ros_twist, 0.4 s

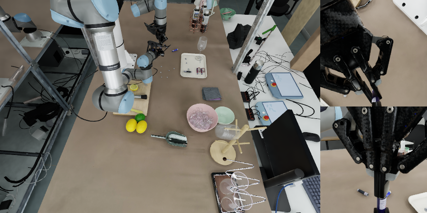R 350 -15 177, 34 88 -34, 93 -36 0, 12. L 353 -7 222, -1 1 -100, -68 74 1, 3. Camera 417 -1132 1011, -3 57 -82, 100 6 0

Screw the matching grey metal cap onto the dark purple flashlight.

right_twist: {linear: {x: -0.001, y: 0.002, z: 0.001}, angular: {x: 0.00, y: 0.00, z: 0.00}}
right_gripper: {position: 0.000}
left_twist: {linear: {x: 0.000, y: 0.001, z: 0.000}, angular: {x: 0.01, y: 0.00, z: 0.00}}
left_gripper: {position: 0.024}
